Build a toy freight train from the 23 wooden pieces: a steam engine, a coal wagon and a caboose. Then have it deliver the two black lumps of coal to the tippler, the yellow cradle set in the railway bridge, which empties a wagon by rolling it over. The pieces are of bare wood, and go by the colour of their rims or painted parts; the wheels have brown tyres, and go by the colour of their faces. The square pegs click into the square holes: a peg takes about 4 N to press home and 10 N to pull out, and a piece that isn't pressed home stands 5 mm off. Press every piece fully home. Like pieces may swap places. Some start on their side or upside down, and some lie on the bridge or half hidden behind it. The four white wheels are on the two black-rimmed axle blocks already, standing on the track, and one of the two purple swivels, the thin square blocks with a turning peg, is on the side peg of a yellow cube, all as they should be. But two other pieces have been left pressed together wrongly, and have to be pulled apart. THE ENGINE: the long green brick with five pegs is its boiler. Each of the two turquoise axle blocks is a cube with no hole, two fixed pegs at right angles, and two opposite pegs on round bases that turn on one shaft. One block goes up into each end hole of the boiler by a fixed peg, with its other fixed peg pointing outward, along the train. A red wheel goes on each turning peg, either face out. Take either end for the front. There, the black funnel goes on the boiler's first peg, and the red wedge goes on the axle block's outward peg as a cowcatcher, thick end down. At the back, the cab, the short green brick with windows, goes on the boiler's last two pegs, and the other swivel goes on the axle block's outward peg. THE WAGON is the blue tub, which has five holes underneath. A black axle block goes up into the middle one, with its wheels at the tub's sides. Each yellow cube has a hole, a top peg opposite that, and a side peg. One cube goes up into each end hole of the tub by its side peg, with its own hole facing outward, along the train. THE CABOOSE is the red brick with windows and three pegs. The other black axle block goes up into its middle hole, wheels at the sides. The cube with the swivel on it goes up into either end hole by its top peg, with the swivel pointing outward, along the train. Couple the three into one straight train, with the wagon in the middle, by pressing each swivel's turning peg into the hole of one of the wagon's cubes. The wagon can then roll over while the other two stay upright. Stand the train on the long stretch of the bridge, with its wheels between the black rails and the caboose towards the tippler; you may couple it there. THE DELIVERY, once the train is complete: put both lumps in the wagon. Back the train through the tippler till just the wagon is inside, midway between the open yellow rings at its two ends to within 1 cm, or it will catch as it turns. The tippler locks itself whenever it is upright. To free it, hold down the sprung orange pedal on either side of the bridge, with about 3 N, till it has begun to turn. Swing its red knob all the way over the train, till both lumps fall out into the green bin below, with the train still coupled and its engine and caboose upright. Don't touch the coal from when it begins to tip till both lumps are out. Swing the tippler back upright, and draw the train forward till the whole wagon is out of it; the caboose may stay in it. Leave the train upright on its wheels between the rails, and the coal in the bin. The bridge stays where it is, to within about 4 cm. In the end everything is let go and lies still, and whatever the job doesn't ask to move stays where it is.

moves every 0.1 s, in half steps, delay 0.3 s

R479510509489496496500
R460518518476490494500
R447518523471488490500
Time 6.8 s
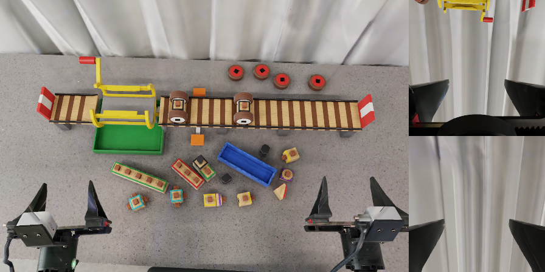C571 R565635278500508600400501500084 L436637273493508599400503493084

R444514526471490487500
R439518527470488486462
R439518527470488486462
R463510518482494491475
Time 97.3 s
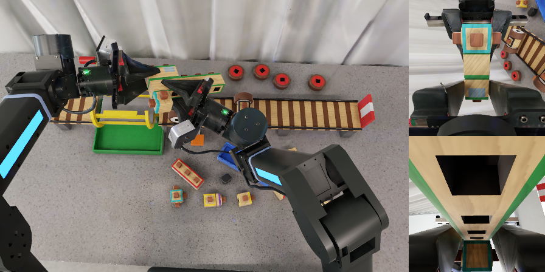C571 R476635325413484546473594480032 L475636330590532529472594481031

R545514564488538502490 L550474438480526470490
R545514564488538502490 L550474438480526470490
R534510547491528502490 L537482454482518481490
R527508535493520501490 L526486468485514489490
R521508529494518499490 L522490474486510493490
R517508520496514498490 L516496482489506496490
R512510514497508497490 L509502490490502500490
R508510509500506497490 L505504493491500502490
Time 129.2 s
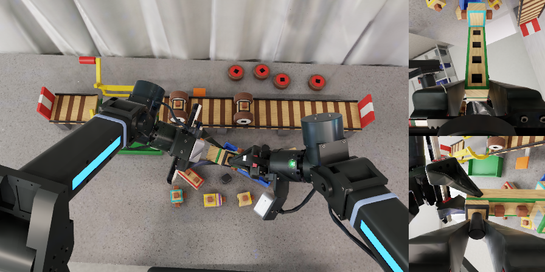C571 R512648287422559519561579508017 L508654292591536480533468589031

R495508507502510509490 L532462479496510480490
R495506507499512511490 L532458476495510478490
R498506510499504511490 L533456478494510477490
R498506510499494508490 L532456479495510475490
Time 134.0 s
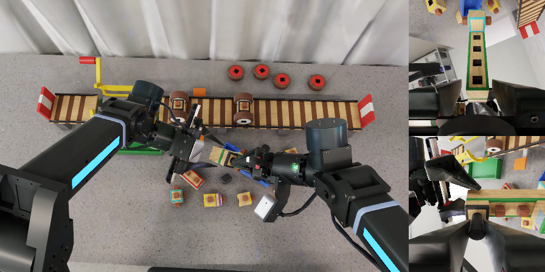C571 R513649287421557522560580505016 L507655293590538481533467588046

L506488495498502494500
L503492497
L488490502
L472486507
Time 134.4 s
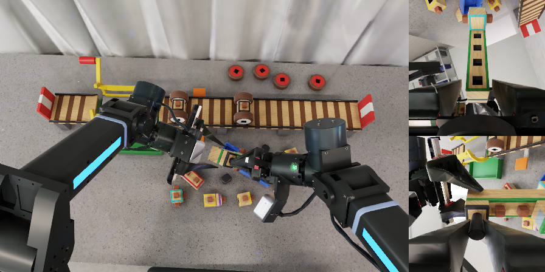C571 R512649287421557521560580506016 L508655292591537480533467588046

L462480511498500501500
L458478512496498501500
R495498509510504500490 L466466512488494505500
R491494518521506501490 L474456516480490507500
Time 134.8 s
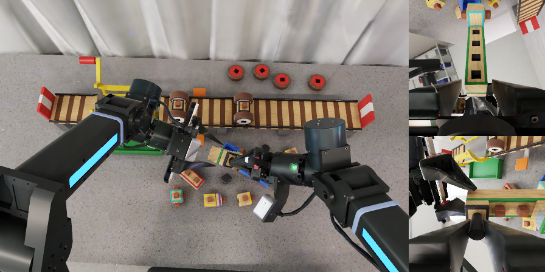C571 R512649287421557521559580506016 L505652293591536480533466588046

R491492523528510500490 L487442521471486511500
R492488528530510499490 L492436522465482514500
R492488528528510500490 L496436524460480515500
R492486528528510500490 L496442524457478515500
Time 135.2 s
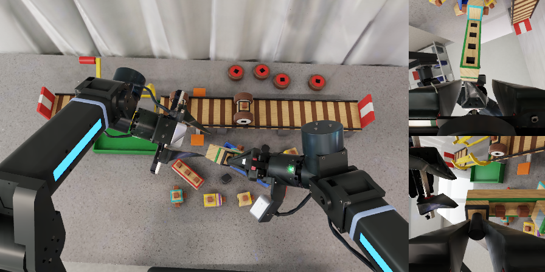C571 R511649288421555526559580511016 L500645297591536481529473592046

R492486525526510500490 L496458524456478516500
R492486525526510500490 L495472525456476513500
R495486525526510500490 L496488527456474513500
R495486525526510500490 L496496529458474512500
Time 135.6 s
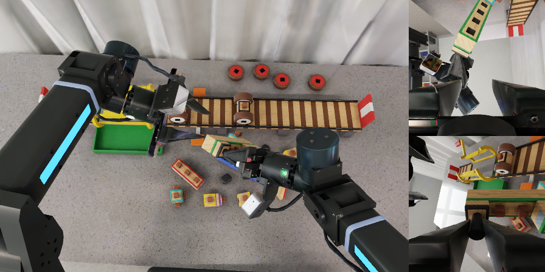C571 R509647292422550538560578520016 L500632302591538484519496598046

R496486524523510499490 L498498533459474510500
R496488524523508499490 L497498534461474509500
R496488524523508499490 L497498534462474511500
R497488521523508499490 L497498534462474511500
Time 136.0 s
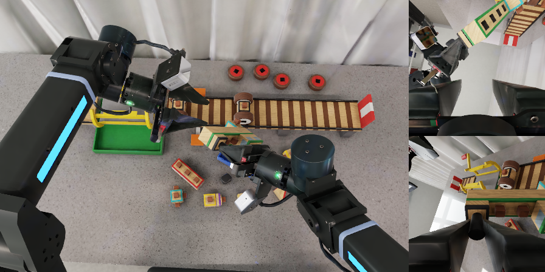C571 R507646295424544547561574528016 L500628306591539487504524597046

R497486521523510499490 L498498535464474509500
R497486521523510499490 L498498535464474509500
R498486523523510499490 L498498535464472509500
R498486523523508499490 L498498535462472511500
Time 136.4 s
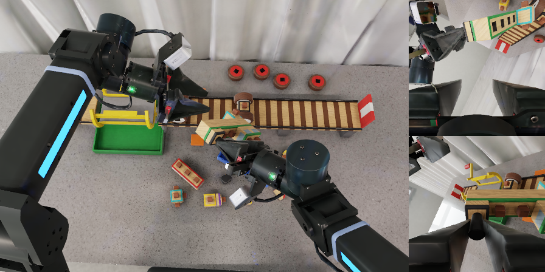C571 R505645297425539553561572533016 L500626310591541491490544589046

R498484523523508499490 L497498537462474511500
R498484523524508498490 L498500535462474511500
R498484523526510500490 L497502531461474509500
R499484521526510500490 L498502533461472509500
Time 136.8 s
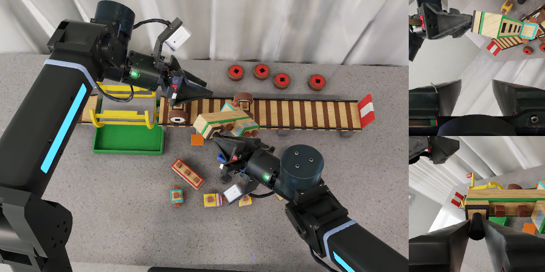C571 R503644300427533560562568539016 L501624317590543496473564572046

R497480521526510500490 L498508533462472508500
R498480523526510500490 L498518533464472509500
R498480523528510500490 L498532533464472507500
R499480521528512500490 L498544535465472505500
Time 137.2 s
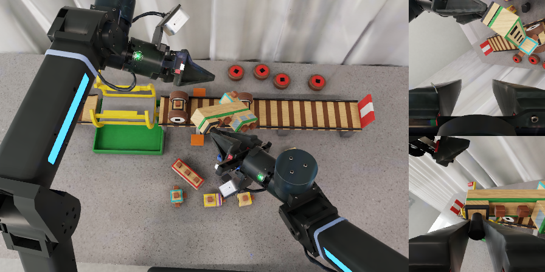C571 R502643302428526565563564544016 L501623322589546499460578549046

R498478523528512500490 L498552535468472503500
R499478521528512500490 L498556535471474503500
R503480519521510501490 L497538528483482504500
R501478517521510501490 L499532524488484505500
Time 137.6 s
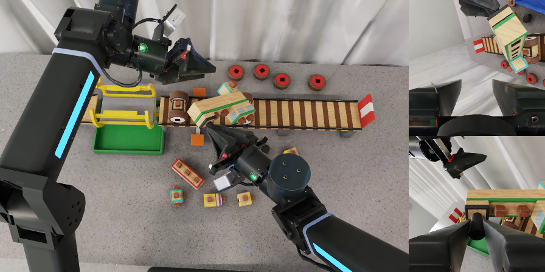C571 R500642305430517570564558550016 L501628326588548502453585522046

R501478517523510499490 L501532520490486503500
R501480517523510499490 L504534520490486503500
R503480516521510501490 L507524518495490504500
R504482515518510500490 L509522514498494504500
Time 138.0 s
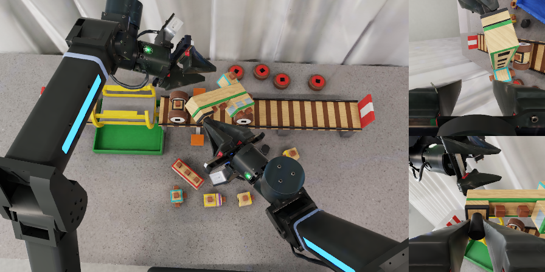C571 R499641307432510573566553553016 L501634329587549504451587504046

R505482512516508500490 L510522512
R506482513516508500490 L510522512500496503500
R505484512516508500490 L509522514
R506486511516508500490 L507520512501496504500
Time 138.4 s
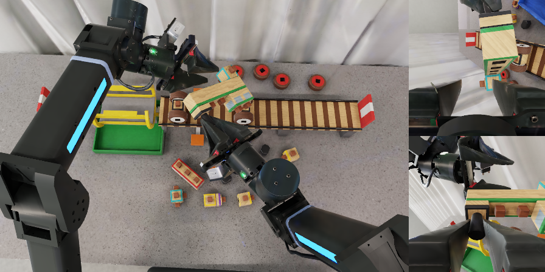C571 R498640309434505575567549556016 L503637331587549506451587497046

R506486508513508500490 L503518510501496504500
R508486506508508501490 L500514510
R508486506508506501490 L498512510504498505500
R508486506507506499490 L496510508504498505500
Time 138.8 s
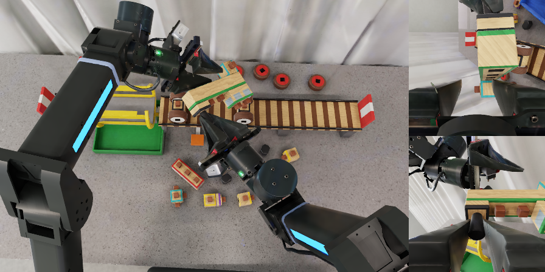C571 R497640310435501576568546558016 L505639331587549506451587495046

R508486506507506499490 L496512508504498505500
R508488506506506501490 L496512508504498505500
R505490503504504502490 L498508507
R503494500 L498504504
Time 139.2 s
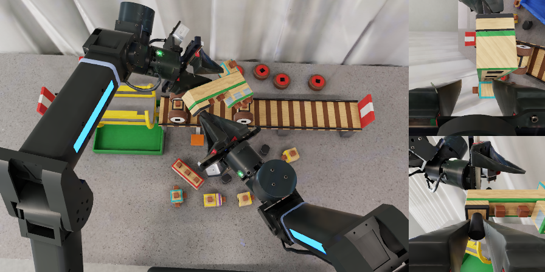C571 R497640310435500576568545558016 L505639331587549506451587494046

hold
hold
hold
hold
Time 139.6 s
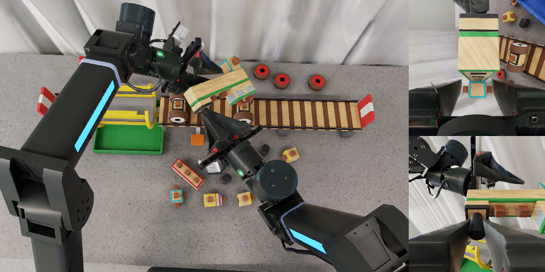C571 R498638311437498578569544557016 L505641332586551507450586495046

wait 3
L513508500
L523514502497500500500
L523514499
L520514499
L515510503
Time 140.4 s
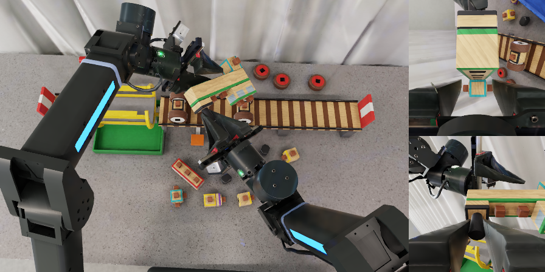C571 R498638311437498578569544557016 L506641333586551508450586496046

L517512502
L516512500
L513508500
L512512498
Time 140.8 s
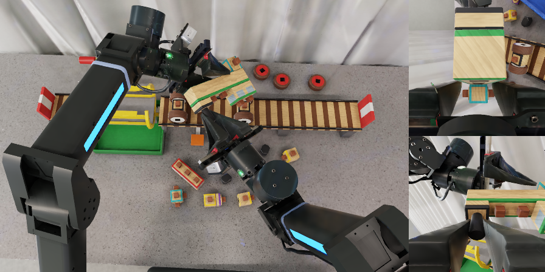C571 R498638311437498578569544557016 L509643333586551507450586496046

L513512500
L512510498
L507508499
L503506500
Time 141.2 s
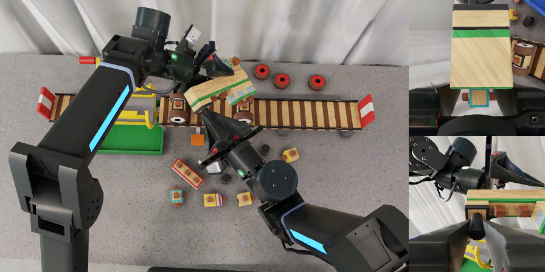C571 R498638311437498578569544557016 L511644333586551508450586496046

L502506499496500501460
L502504499498500501460
L502502499498500501467
L502500499497500500469
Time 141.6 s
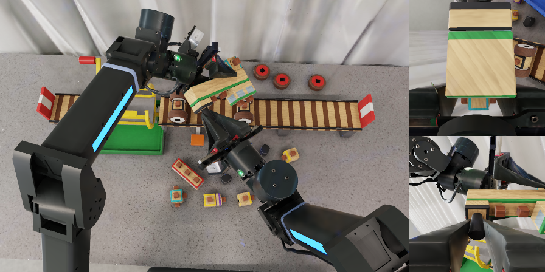C571 R498638311437498578569544557016 L512645333586551507449586495039

L502500499497500500469
L502500499500500500469
hold
hold
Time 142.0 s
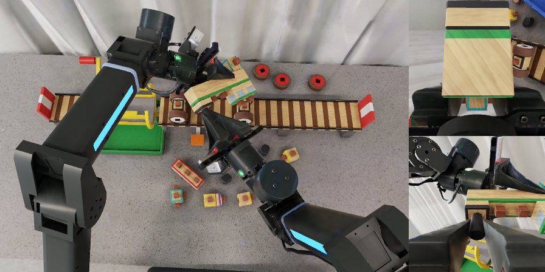C571 R498638311437498578569544557016 L512646333586551507449586495031

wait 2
R500500500500500500516
R500500500500500500516
R498500501500500500513
R500506500 L500494500
R514510483 L500494500
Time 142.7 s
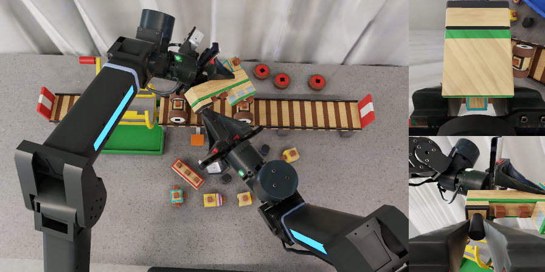C571 R498638311437497578569544557024 L513646333585552507449586494031

R527512467 L500494500
R537512464493500498500 L500494500
R538512468489502496500 L500494500
R537526479481502493510 L495482497510508500490
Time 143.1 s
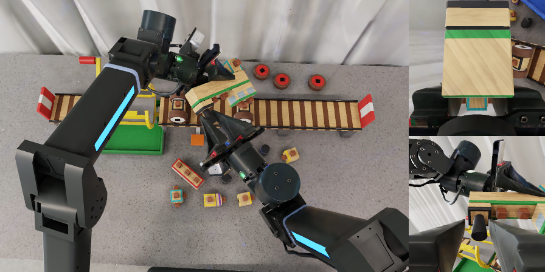C571 R500638309438498578570544557030 L513647333585552507448585494031

R535540486471504490510 L488468495521514501490
R535548492464504488506 L482454494530520501490
R535552495463504487500 L481448493534524500490
R533556496461506488500 L481448490535526502490
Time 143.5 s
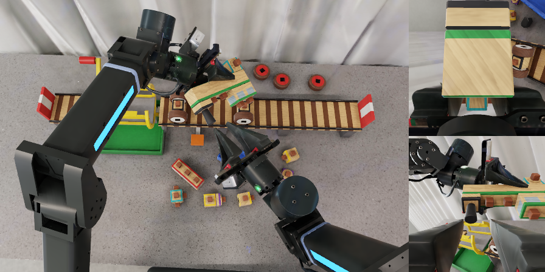C571 R507640304439505579572545553037 L512646333585552507448586498031

R530554496463506489500 L480450485537526503490
R530548496465504490500 L480456485538528502490
R530548493465504490500 L480460485538528502490
R528546493465504490500 L481472487538526499490
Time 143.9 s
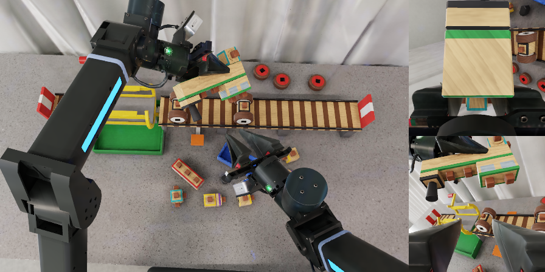C571 R513646303443523579577548542040 L509637332586551506449584519031

R528544493465504490500 L483488486537524501490
R528542493468504490500 L481496487538524499490
R528542490468504490500 L481496487540524498490
R526540491468504490500 L483498488540524498490
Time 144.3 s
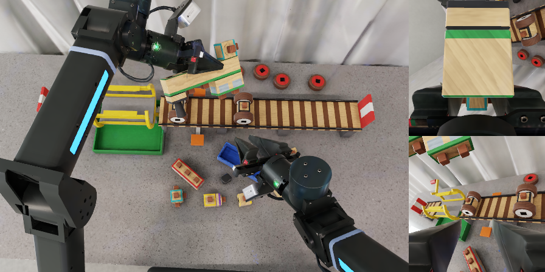C571 R519654303448543574582550528040 L505629330586550505454574550031

R526540491470504492500 L484500490541524500490
R526540491470502492500 L485498489543526498490
R527542488468502490500 L484496487541526497490
R527540488468502490500 L484496487539524496490
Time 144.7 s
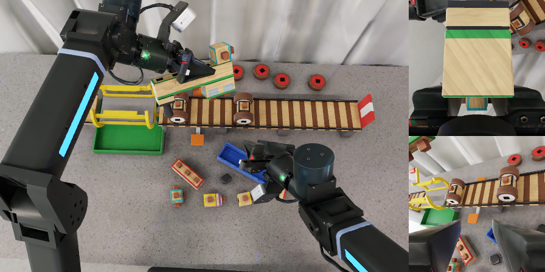C571 R524660303454559567586549516040 L501629329587549505463559572031

R525540487470504492500 L483498486539524496490
R525540487470504492500 L483498486540524498490
R525538487470504492500 L483498486540524498490
R528538487468504490500 L484498484539524496490
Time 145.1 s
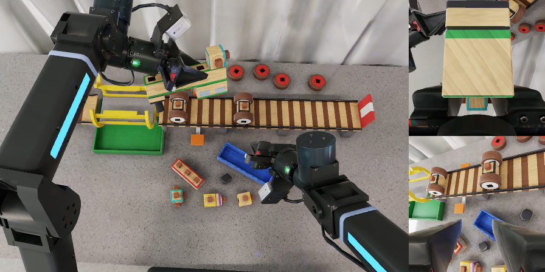C571 R529666302460571557589546506040 L498628327588547505475538589031

R528540484468504490500 L484498484537526498490
R531540484468504490500 L484498484537526498490
R531540484468504490500 L484498484537524498490
R531540484467504488500 L486500486536524496490
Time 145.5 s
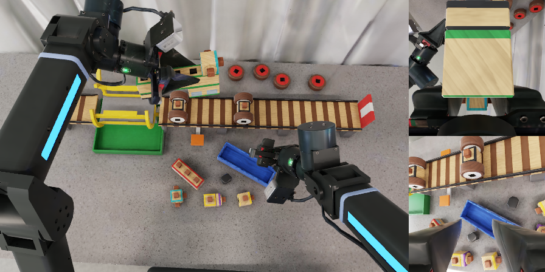C571 R533671302464581547591542497040 L495628326589546504487516598031

R530540483467504488500 L484500484536524496490
R532542482465506490500 L484500484537524495490
R533542480464506488500 L484500484537524495490
R535542479463506489500 L484506484536524496490
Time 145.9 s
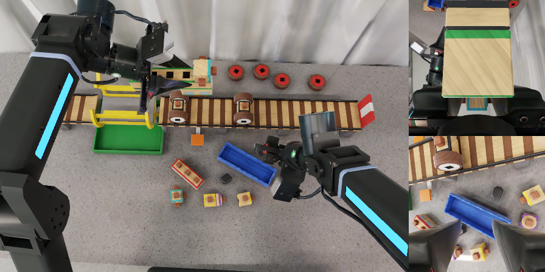C571 R539677302471590532593534487040 L491628324589545502503488599031

R536542478461506488500 L486512483536524496490
R538542477461506488500 L487526485535522495490
R536542475460504486500 L486540486535520495490
R536540475459504488500 L486546486536520493490
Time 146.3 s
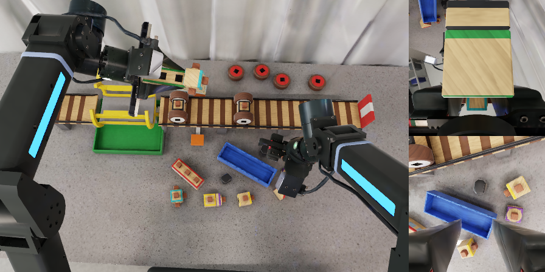C571 R544684302478596516594525478040 L488628323590543502517462591031

R535538473460506489500 L487540487538518492490
R524526472471504493500 L492522491525512492490
R518522472476502494500 L495518491519510495490
R516522476476502494500 L495518491519510495490
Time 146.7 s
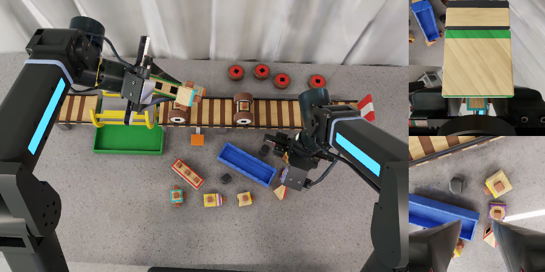C571 R551691301486599497595513471040 L485636321591542500527442577031

R518524477476504494500 L494522489517510496490
R514516476481502495500 L496512493509506495490
R508514475485502497500 L499510493505506496490
R505516478486502499500 L501512492503504495490
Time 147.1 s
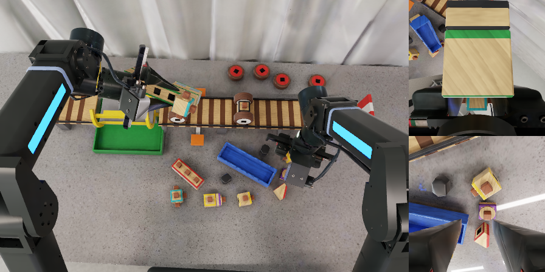C571 R554695300490599487595506468040 L484641320591540501531430564031

R506518476486502499500 L498516491502504496490
R506516476486502499500 L498514491502504496490
R506516476487502497500 L498512491503504495490
R505516478487502497500 L498512491501504494490
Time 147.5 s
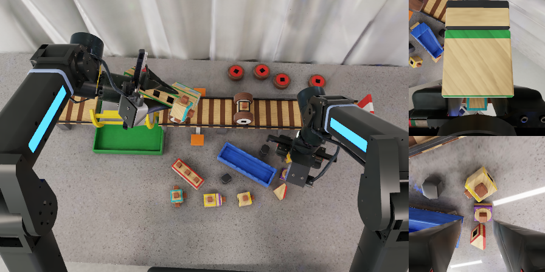C571 R555698300491598482595503467040 L483643320592540501532424557031

R503510479489502499500 L499508493
R502506480490502500500 L501504492495502497490
R503502482492502499500 L502500493492500496490
R500502482492502499500 L502500493492500496490
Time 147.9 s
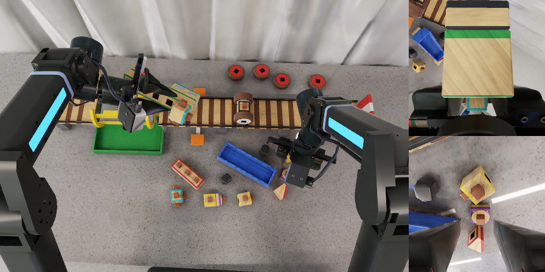C571 R556700299492598480594501467040 L482645320592539501533421552031

R500502482492502499500 L502500496493500498490
R500502482492500499500
R502502483492500499500
R501502489
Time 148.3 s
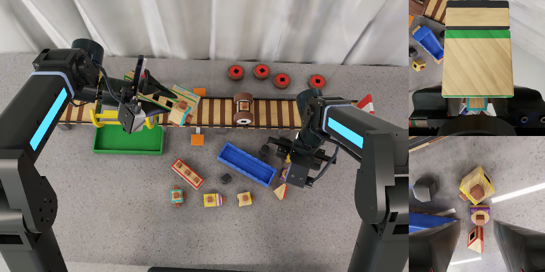C571 R556700299492598480594501467040 L482645319592538500533421552031

R501502494
hold
hold
R499516496
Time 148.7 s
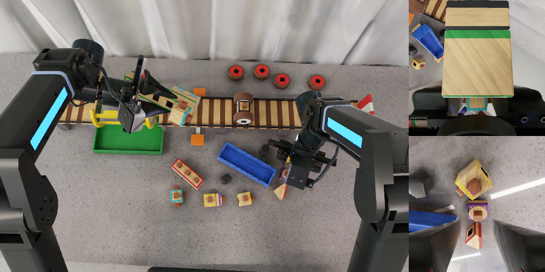C571 R556700296492597476594500467040 L482645319593538499532422554031

R498528494
R498528494
R497524500
R497520500
R497520500
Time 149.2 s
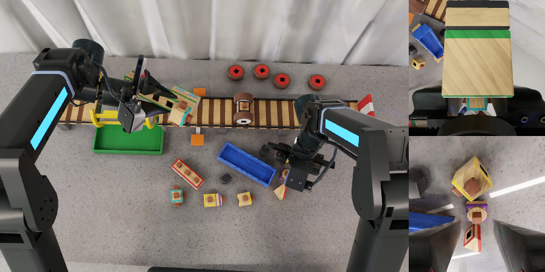C571 R556703295492596475594499467040 L482645319593538499532422554031

R497518500
R498514501
R497514500
R497514500
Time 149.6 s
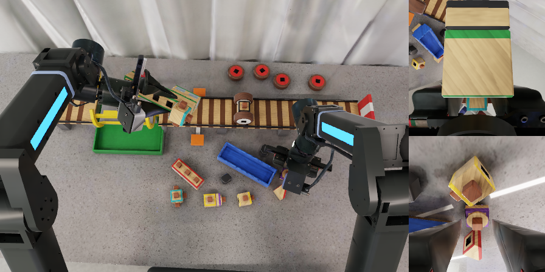C571 R555707294492597475594499467040 L482645319593538499532422554031

R497512500
R498506501
hold
R498502501501500502460
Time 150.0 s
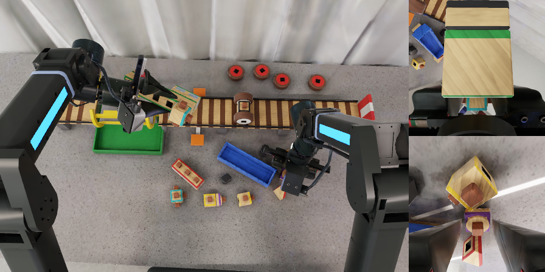C571 R555709294492597475594499467040 L482645319593538499532422554031

R498502501501500502460
R498502501501500502470
R498502501501500502470
R498502501501500502470
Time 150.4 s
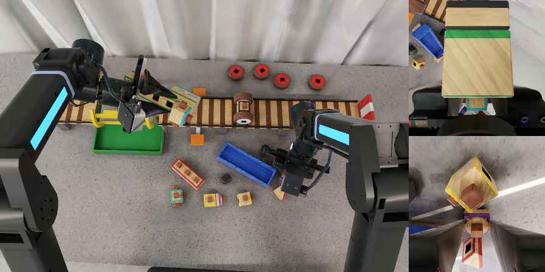C571 R555710294492597475594499467031 L482645319593538499532422554031

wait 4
R498480501
R497458503503500503490
R490442503508498506490
R481438503512496511490
R468442503518494516490
R458446506527492520490
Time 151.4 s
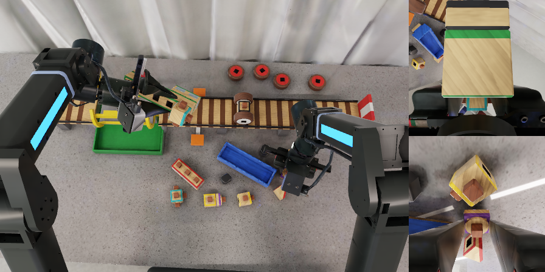C571 R555706294492597477594500467031 L482645319593538499532422554031

R452448511532490523490
R449448517536488525490
R447448518537488526490
R444446518539488528490
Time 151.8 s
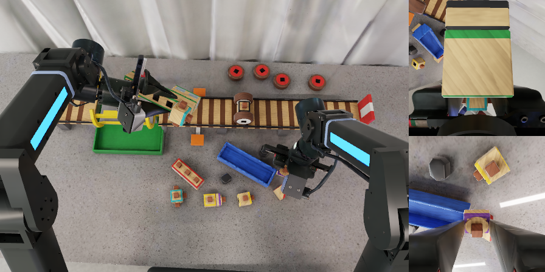C571 R550697294485598486595511469031 L482645319593538499532422554031

R446444519539488528490
R446444519539488528490
R446442519540490526490
R444442518540490526490
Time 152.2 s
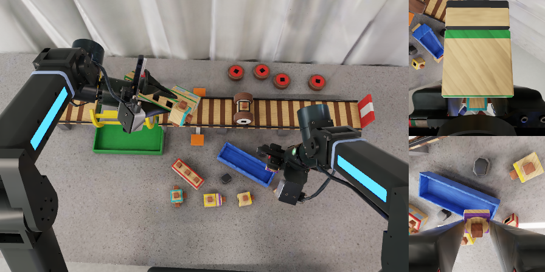C571 R540687295468594508592533481031 L482645319593538499532422554031

R444440520540490526490
R446438519539490528490
R446436519539490528490
R446434519540490529490
